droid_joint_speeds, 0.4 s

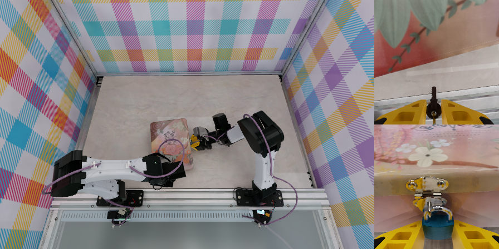R joints 27 115 42 23 -61 -45, 261 -16 30, -10 92 -37, 99 11 -1, 24. L joints -78 75 44 -56 -10 -70, 69 110 72, 17 -2 -98, -14 -99 0, 13. Camera -167 -3 959, 50 1 -87, 0 -100 -1

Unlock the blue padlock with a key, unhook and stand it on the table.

[0.15, -0.28, 0.35, -1.12, 0.64, -0.30, 0.86, 0.06, -0.01, -0.01, 0.01, 0.00, 0.06, 1.00]
